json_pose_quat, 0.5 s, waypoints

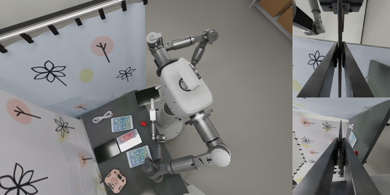R 59 -196 211, 99 7 -14, -13 -13 -98, 6. L 139 -118 190, -39 -91 17, -12 -13 -98, 6. Camera 346 200 1302, -14 -31 -94, -90 43 0
{"right": {"position": [0.059, -0.196, 0.211], "rotation": [0.452, -0.583, 0.478, -0.477], "gripper": 0.006}, "left": {"position": [0.139, -0.118, 0.190], "rotation": [0.177, -0.110, -0.636, 0.743], "gripper": 0.006}}

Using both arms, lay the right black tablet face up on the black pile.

{"right": {"position": [0.058, -0.194, 0.211], "rotation": [0.513, -0.510, 0.558, -0.407], "gripper": 0.001}, "left": {"position": [0.143, -0.116, 0.211], "rotation": [0.209, -0.088, -0.732, 0.642], "gripper": 0.000}}
